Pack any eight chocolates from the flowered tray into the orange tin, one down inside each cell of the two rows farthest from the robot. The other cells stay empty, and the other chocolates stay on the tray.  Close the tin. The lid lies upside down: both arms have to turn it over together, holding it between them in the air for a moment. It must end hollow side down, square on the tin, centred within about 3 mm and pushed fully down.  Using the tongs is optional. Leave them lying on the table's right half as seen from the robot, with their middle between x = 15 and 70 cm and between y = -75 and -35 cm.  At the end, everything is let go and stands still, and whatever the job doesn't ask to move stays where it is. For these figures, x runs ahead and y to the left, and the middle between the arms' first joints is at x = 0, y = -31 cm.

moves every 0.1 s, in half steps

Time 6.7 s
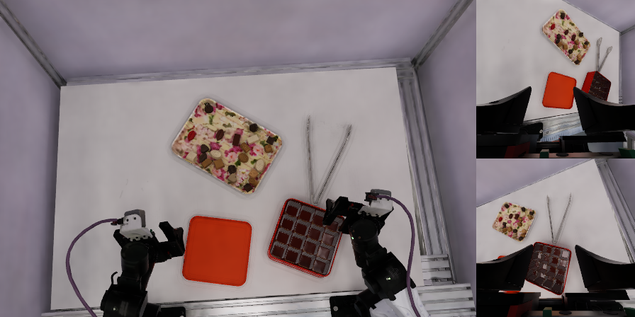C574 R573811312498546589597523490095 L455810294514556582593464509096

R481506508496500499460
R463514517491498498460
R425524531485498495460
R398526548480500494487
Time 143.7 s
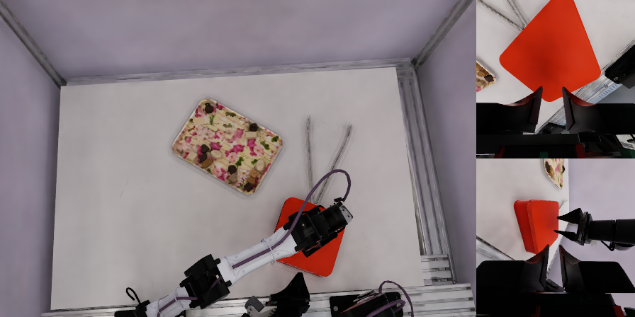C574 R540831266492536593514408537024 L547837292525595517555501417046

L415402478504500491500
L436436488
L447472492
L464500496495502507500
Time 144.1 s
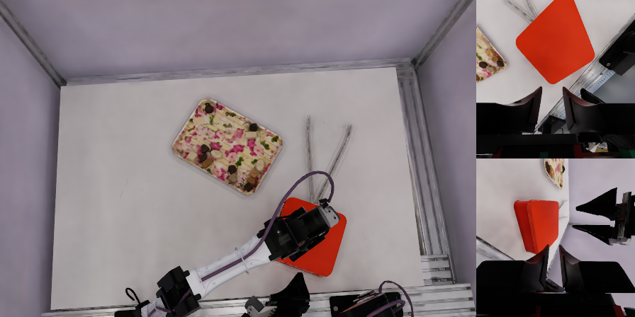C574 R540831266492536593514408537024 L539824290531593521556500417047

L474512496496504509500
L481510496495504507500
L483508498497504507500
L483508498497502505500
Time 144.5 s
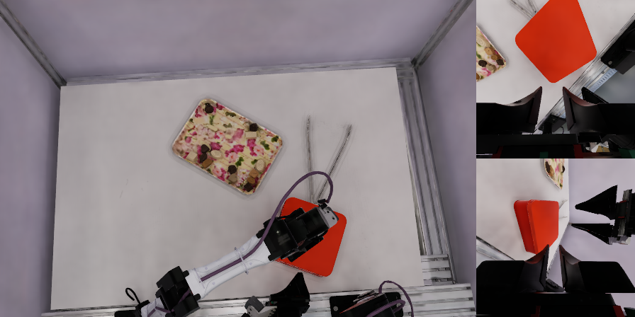C574 R540831266492536593514408537024 L538824289530593520556500417047

L484508500497502505500
L485506499
L492498500
L498494498
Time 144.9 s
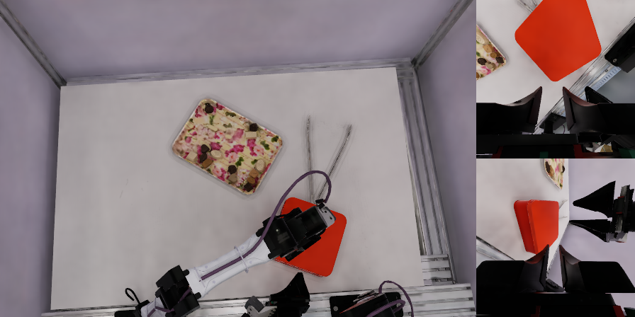C574 R540831266492536593514408537024 L536826290527594519556501417047

L499494496
L502494498
L502496500
hold
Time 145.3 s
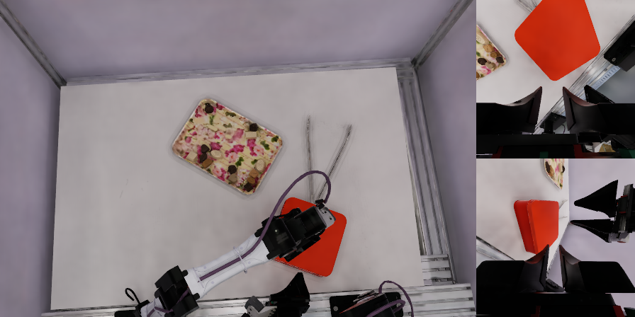C574 R540831266492536593514408537024 L535825289528594519555500417047

hold
hold
hold
hold
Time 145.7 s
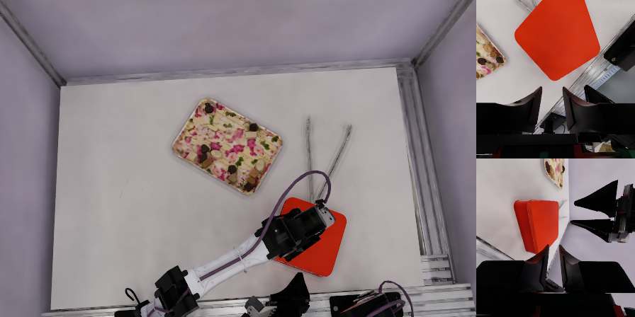C574 R540831266492536593514408537024 L535825289528594519555500417047

hold
hold
hold
hold
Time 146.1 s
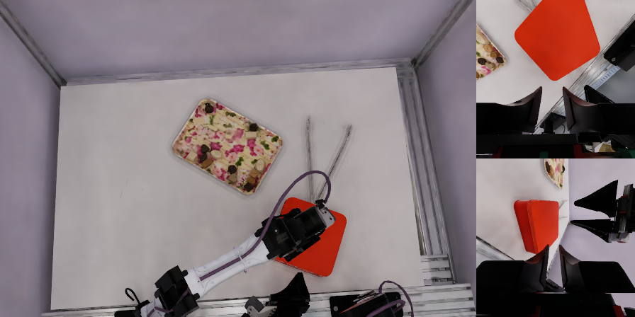C574 R540831266492536593514408537024 L535825289528594519555500417047

hold
hold
hold
hold
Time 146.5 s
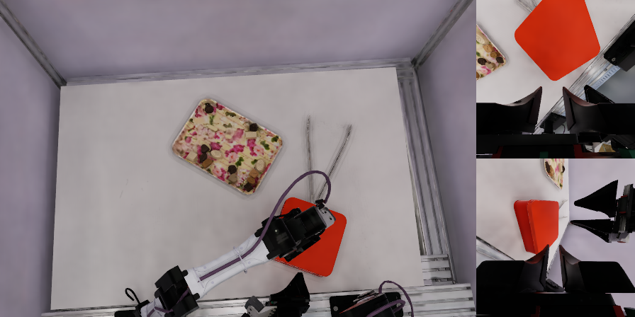C574 R540831266492536593514408537024 L535825289528594519555500417047

done
